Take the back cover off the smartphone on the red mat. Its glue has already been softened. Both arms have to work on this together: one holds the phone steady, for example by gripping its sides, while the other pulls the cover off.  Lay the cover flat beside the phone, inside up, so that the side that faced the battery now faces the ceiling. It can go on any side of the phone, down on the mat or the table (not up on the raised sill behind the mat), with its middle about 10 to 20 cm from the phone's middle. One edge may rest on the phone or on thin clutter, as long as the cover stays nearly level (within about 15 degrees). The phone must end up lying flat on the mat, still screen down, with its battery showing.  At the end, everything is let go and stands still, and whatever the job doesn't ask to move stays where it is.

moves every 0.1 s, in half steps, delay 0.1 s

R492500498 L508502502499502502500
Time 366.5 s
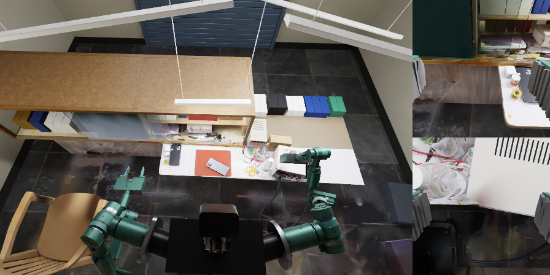C561 R626817380499596526600502496080e644796319 L395815368502536593600501497080e391795227

R492498498501498498500 L520506504498506501500
R485498495502494499500 L525508506498508501500
R481498494502492501500 L531510507498510501500
R479498494502494501500 L534510506498510501500e466504517
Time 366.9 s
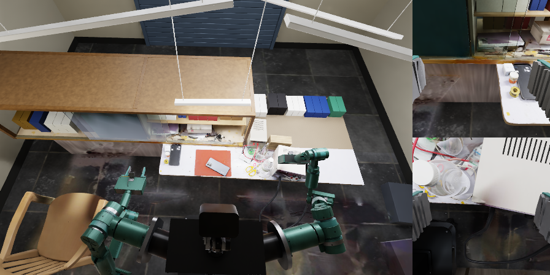C561 R622817379498596527600502500080e643797318 L398816368505538592600502493080e389796229

R487498496 L524506505498508501500e471502514
R487498496501496498500e510496501 L524506505497508503500
R483498495501494498500e510494501 L532510505497510503500
R481496494502492499500 L534510506497512503500
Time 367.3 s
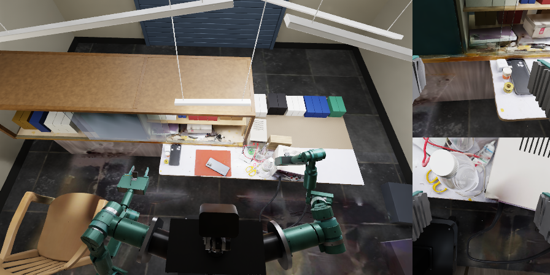C561 R617817377496596527600503504080e641797318 L403818369510540591599504488080e384797232

R479496494502492499500 L531510507497510503500
R478498496502494499500 L533510508497510503500
R488498498 L525508506498508501500e476504518
R489498497502496501500 L524508505498508501500e473502519
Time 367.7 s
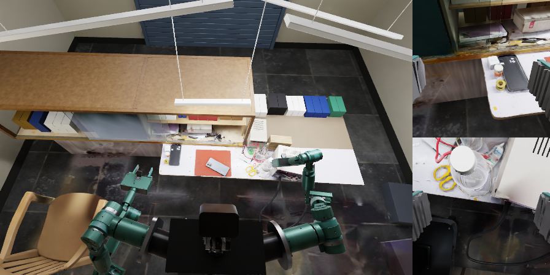C561 R613816376495596529600502509080e641797318 L408820371514542590598506482080e381798235

R483498495502494499500e508496500 L528508504497510503500
R479498494502494499500e510494503 L532510505498510501500
R478498496502494499500 L534510506498510501500
R478498496502494499500 L534510506497510503500
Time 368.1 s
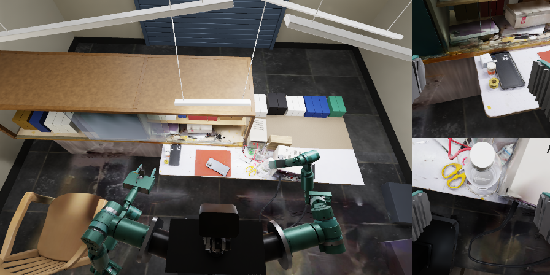C561 R607816374494595530599502514080e642796319 L413822372519545587597507475080e376799240

R482498497502494499500 L529508507497510503500
R487498496501492498500e550466515 L530510505497510503500e478504531
R483496495502494499500e547462518 L532510505497510503500
R482496497502494499500 L532510505495510503500
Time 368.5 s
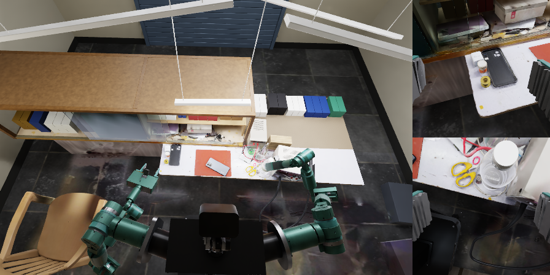C561 R601816372491595531598503518080e649791322 L418824373524547585595509469080e372800245

R484498497503492497500e532462520 L532510505496510501500
R478498496502494499500 L532510505498510501500
R486496498502494499500 L528508504497510503500
R485498500502494499500 L530508505497510503500
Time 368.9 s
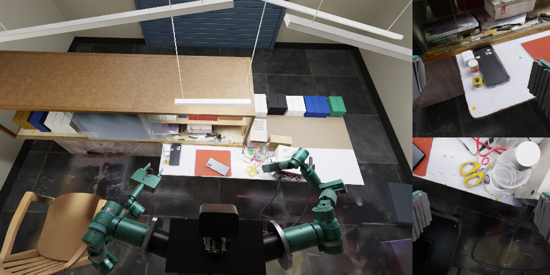C561 R596816370489594531597503524080e656783326 L424826374528550582592510462080e370801251

R484500499502494499500 L532510505497510503500
R480500498502494499500 L532512505497510503500
R481500501502494499500 L532510505497510503500
R481500501502494499500 L532510505497510503500
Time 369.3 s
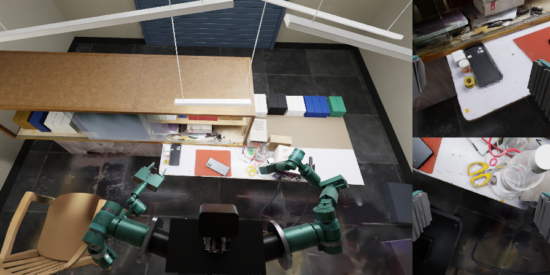C561 R591816369488594532596502529080e656780329 L429828375532553579589511456080e368802258

R484502499502494499500e499488510 L528508504498510501500
R485504502502494499500e503488509 L528508504498510501500e487502536
R484506506502494499500 L530510505497510503500
R482508505504496501500 L532510505497510503500
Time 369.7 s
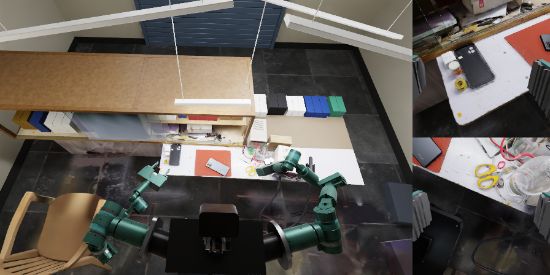C561 R587816368487594533594502534080e655780330 L434829376536555576586512451080e366803263

R482510505504494501500 L532510505495510503500
R484510506502494499500 L532510505495512503500
R486508504502496499500e499490510 L528508504497510503500
R488510507502494499500e503486509 L526510504497508503488
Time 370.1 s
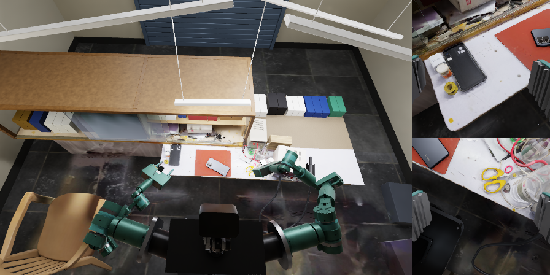C561 R581819368484593534592502539080e653781330 L440831377540558571582512444080e365804272

R488514511502494499500 L530512503497510503488
R486518511502494499500 L532512505497512503494
R484518510502494499500 L532512505497510503500
R484518510502494499500 L530510505497510503500
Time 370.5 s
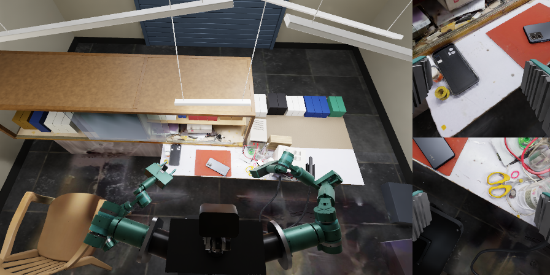C561 R577822370483592534590501544080e652780331 L445834378543561567578513439069e366804278

R489514509e502492507 L527508502497510503500
R490516512502496501500e506488508 L526510504497510503500
R490518514502494499500 L528514504497510503500
R488520513502494499500 L530512505497510503500
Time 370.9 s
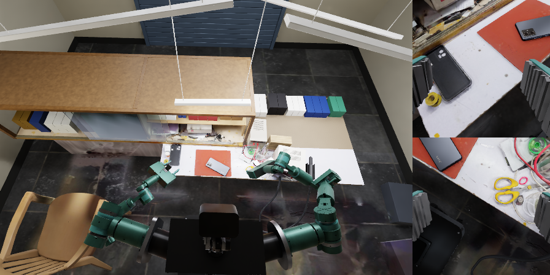C561 R573825371481592534588501547080e651781331 L450836379545563563574513434068e367804284

R486520512502494499500 L530512503495510503500
R488520513502494499500 L530512505497510503500
R490516512502494499500 L526510504498510501500
R490518512502494499500e501494504 L526512504498510501500
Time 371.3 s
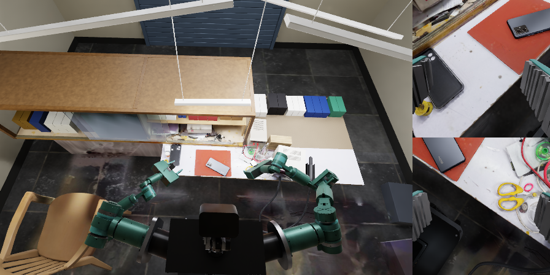C561 R569829372479591535585500552080e649782331 L456839380548566558568513428068e368804291

R488520513502494499500e501494504 L526514504497510503500
R490520514502494499500 L529514502497510503500
R488518513502494499500 L528514504497510503500
R488520513502494499500 L528514504495510503500
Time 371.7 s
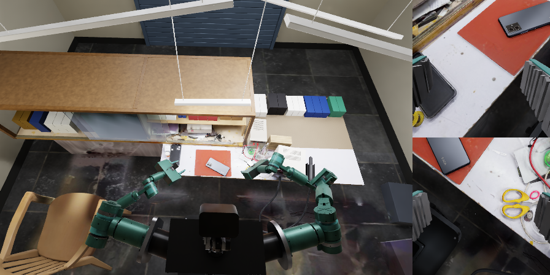C561 R566833374477591534583499556080e648782331 L460841381550568554564513424068e370804296

R490518512 L526512504497508503500
R490518512502496501500 L526512504497508503500
R488520513504494501500 L527514502497510503500
R490520512502494499500 L529514502497512503500
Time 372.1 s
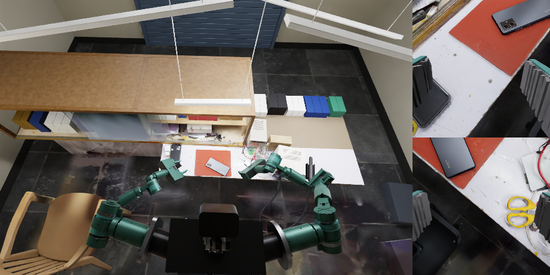C561 R562836375475590535580499560080e646784331 L464844382551571549559513420068e372803302

R488520511502494499500 L528514504497510503500
R488520513502494499500 L528514504497510503500
R490518514502494499500 L524512503497510503500
R490518512502494499500 L524512503497510503500
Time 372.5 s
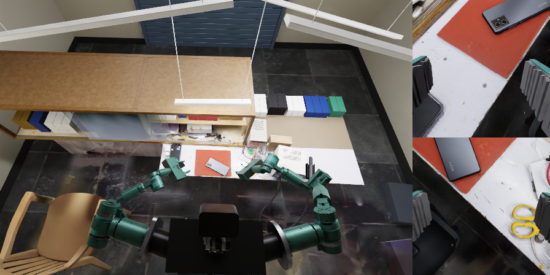C561 R558841377473590534576499565080e643785330 L469848383553573543552512415068e375802308

R490520514502494499500 L528514504495510503500
R490522514502494499500 L528514504495510503500
R488520513502496499500 L528514504497510503500
R488520513502494499500 L529514502497510503500
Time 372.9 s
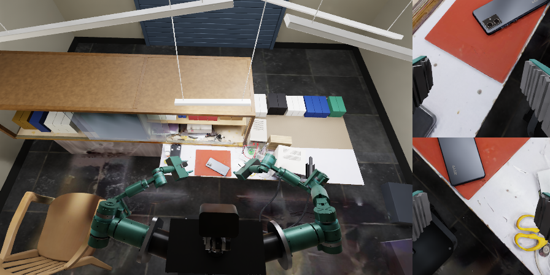C561 R554845378471589534573498568080e641787330 L474851384553576537546511412068e378801314

R490518512502494499500 L525512501498508501500
R492518512502496499500 L524512503497508503500
R490520512502494499500 L526514504497510503500
R488522513502494499500 L528512504497510503500
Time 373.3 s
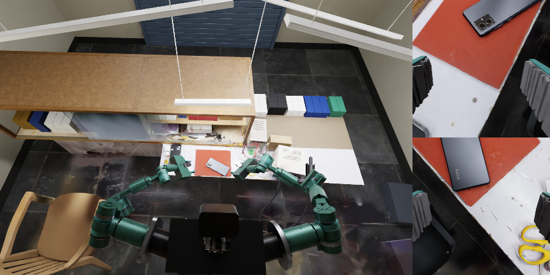C561 R550848380469589534569497572080e638788330 L479854385554578532540510409068e382800319

R488522513502494499500 L526514504497510503500
R488520513502494499500 L528514504497510503500
R492518512502496499500 L524510503497510503500
R492518512502494499500 L524510503497510503500
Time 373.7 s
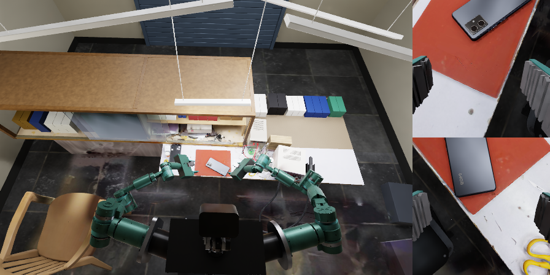C561 R546852381467588533566496575080e635789329 L484857386554580526533508406068e387798324

R490520514502494499500 L526514504497510503500
R488522513504494501500 L528514504497510503500
R488522513504494499500 L528512504497510503500
R490522514502494499500 L528512504495510503500
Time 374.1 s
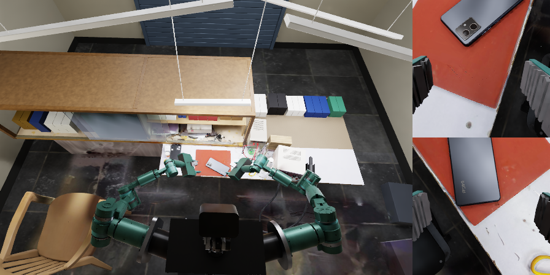C561 R542856383465588534562495578080e633790329 L488859387554582521528507404068e392796328

R492518512 L524512503498508501500
R492518512502496499500 L524510503498508501500e532494512
R490518512502494499500 L524512503497508503500
R492518512502494499500 L524510503497508503500
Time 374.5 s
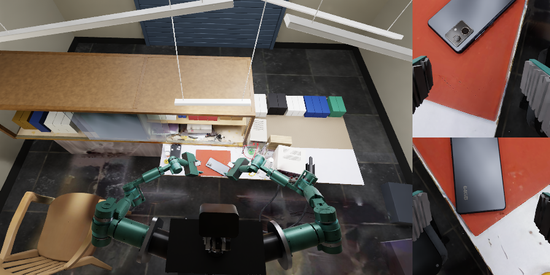C561 R538860384463587533558494581080e629790329 L493863387553584515521504402068e399794331

R494516513502494499500 L522510503497508503500
R495516511 L520508502498508501500
R497514510502498499500 L518506503498506501500
R497512510502496499500 L516506503498504501500
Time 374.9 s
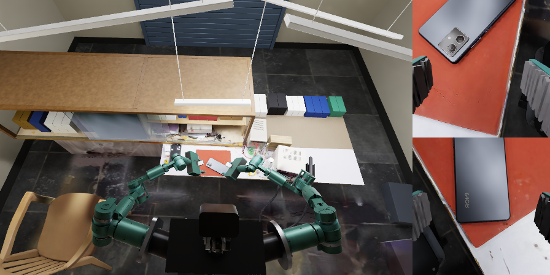C561 R536863385462587532556493583080e627791330 L497865388552584511516503401068e404792334

R502510509 L512504502
R502508509 L510504501499504502500
R502510509501498498500 L512506502499506502500
R502510509 L512504502
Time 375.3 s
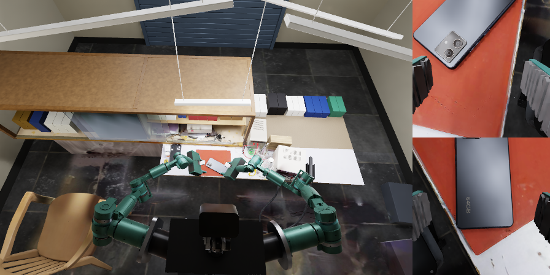C561 R534864386461587532553493584080e625791330 L499866388552585508513502401068e409791335

R503510509502498499500 L510504501499504502500
R503508509 L510504503
R503508509 L510502503499504502500
R502508507501498498500 L508502500
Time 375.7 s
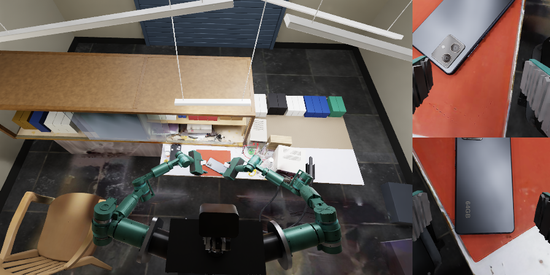C561 R532866387461586532552492585080e623791330 L501867389551586507511501401068e412790336

R504506507 L508502500
R506506508 L506502502500502500500
R506506508 L506502502500504500500
R506506508502498499500 L506502502
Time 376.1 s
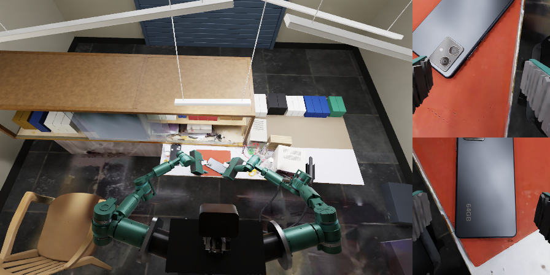C561 R531867387461586531551492585080e622791330 L502868389551586505509501400068e414789337

R506506508 L506502500
R506506506 L506502500499502502500
R506506506 L506502502
R506506508 L508500502500502500500
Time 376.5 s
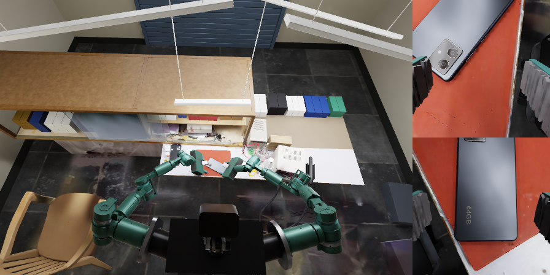C561 R531867387460586532550492586080e622791330 L502868389550586505509500400068e416788337

R506506508501498498500 L506500502
R506506508 L506502502499502502500
R506506508 L506502502
R506506506 L506500502500504500500
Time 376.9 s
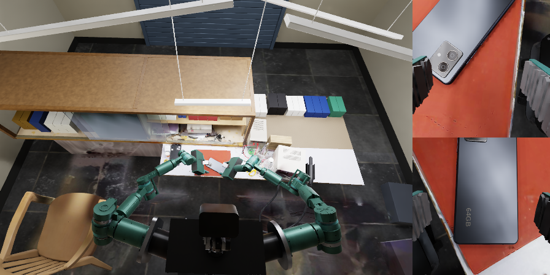C561 R530868387460586531549492587080e621791330 L504869389550587504508500400068e418787338

R506504506 L504500501
R508504507 L504498501
R508502507
R508502507
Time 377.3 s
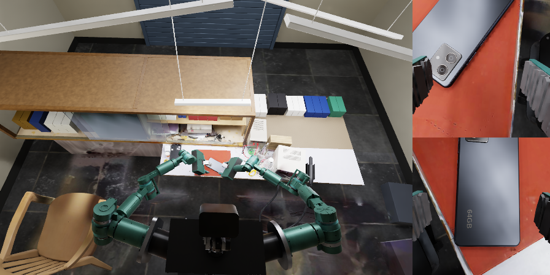C561 R530868388460586531549492587080e620791330 L504869389550586503506500400068e419787338

R510504507
R507502504
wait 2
R500502500
R499504502
R499506502
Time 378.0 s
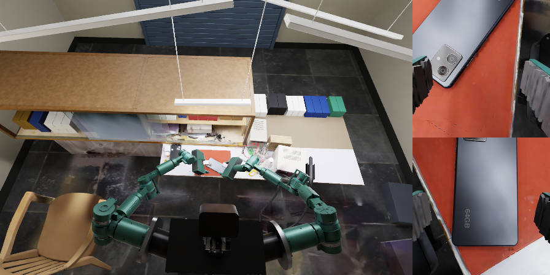C561 R530869388460586531549491587080e620791330 L504869389550587503506500400068e419787338

R500506500
R500504500
R500504500
hold
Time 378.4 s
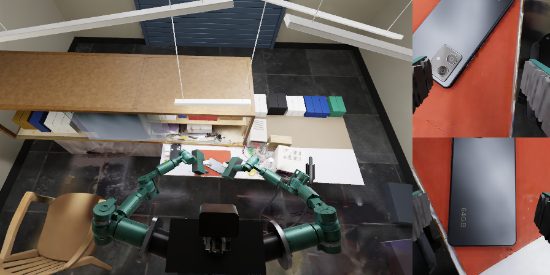C561 R531870389461586532549491586080e620791330 L504869389550587503506500400068e419787338

R500504500
R499504502
R498504501
R498504501
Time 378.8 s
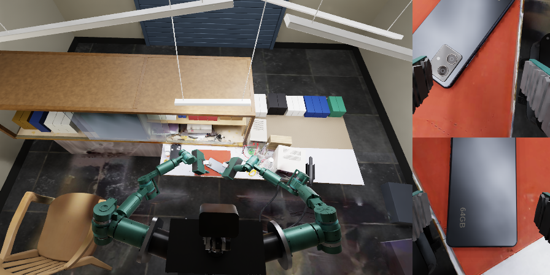C561 R531871389461586531549491586080e620791330 L504869389550587503506500400068e419787338

R500504500
R500506500
R500506500
R499504502
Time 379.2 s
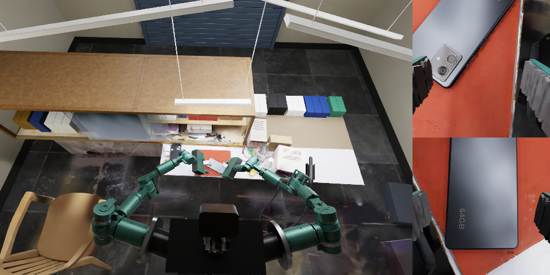C561 R531872389461586532549491586080e619791330 L504869389550587503506500400068e419787338

R498504501
R498504499
R500504500
R500504500
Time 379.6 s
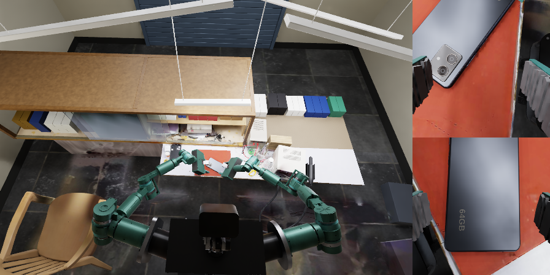C561 R531873389461586532549491586080e619791330 L504869389550587503506500400068e419787338

R499504502
R499506502
R500506500
R498504499
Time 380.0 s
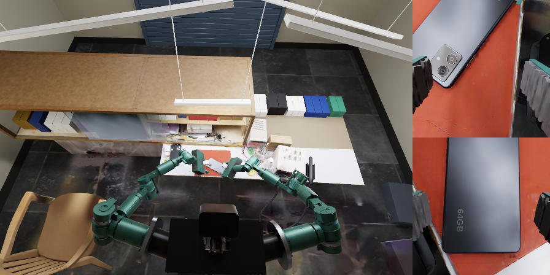C561 R530874389461586532549491586080e618791330 L504869389550587503506500400068e419787338

R498504501
R499504502
R500504500
R500504500
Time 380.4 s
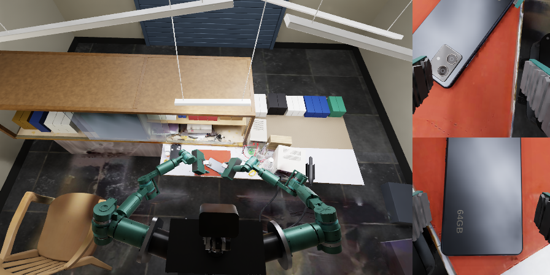C561 R530874389461586532549491586080e617791329 L504869389550587503506500400068e419787338

R499504502
R498504501
R498504499
R500506500
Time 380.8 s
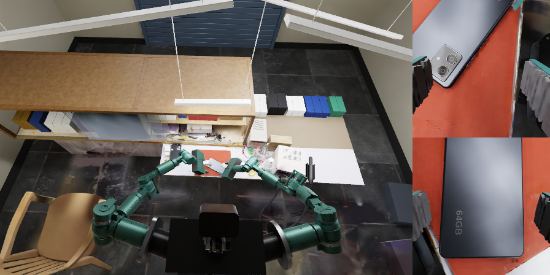C561 R530875390461586532549491586080e617792329 L504869389550587503506500400068e419787338

R499506502
R498504501
hold
hold
